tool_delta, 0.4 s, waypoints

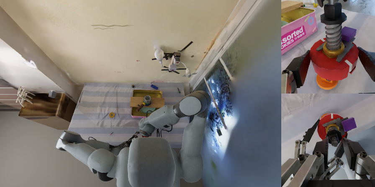R 29 1141 191, 1 100 -1, 89 -1 -46, 26. L 26 1221 191, 78 35 52, 55 0 -83, 68. Camera 1293, -1 90 43, 100 1 0

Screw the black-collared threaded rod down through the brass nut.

R500498499500500500474 L500500500500500500485
